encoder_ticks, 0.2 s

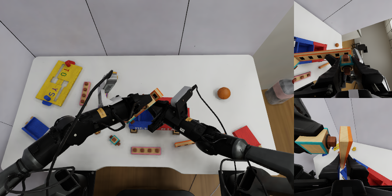R joints 55 81 -34 6 -32 15, 249 22 264, 60 77 -19, 70 -63 -35, 15. L joints -44 62 -49 -36 20 -35, 228 34 336, 50 -76 -42, 3 -46 89, 31. Camera 12 8 854, 40 3 -92, 0 -100 -4
2671,2969,1664,2113,1683,2215,15,1546,2752,1487,1635,2277,1647,31

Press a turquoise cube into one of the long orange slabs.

2671,2969,1664,2113,1683,2215,0,1537,2757,1481,1654,2270,1626,0
